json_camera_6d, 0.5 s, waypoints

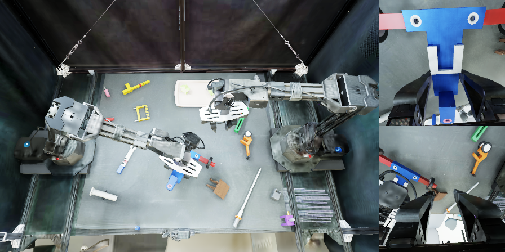R 110 10 829, 2 47 88, 99 -13 5, 30. L -39 178 920, -1 42 91, 89 42 -18, 44. Camera 974, 2 -41 -91
{"right": {"position": [0.110, 0.010, 0.829], "rotation": [-0.137, -0.874, 0.465, 0.990, -0.129, 0.049], "gripper": 0.030}, "left": {"position": [-0.039, 0.178, 0.920], "rotation": [0.459, -0.806, 0.374, 0.888, 0.422, -0.180], "gripper": 0.044}}

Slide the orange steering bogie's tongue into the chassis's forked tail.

{"right": {"position": [0.138, 0.015, 0.823], "rotation": [-0.056, -0.914, 0.402, 0.998, -0.058, 0.008], "gripper": 0.029}, "left": {"position": [-0.035, 0.184, 0.928], "rotation": [0.328, -0.859, 0.392, 0.944, 0.306, -0.120], "gripper": 0.000}}
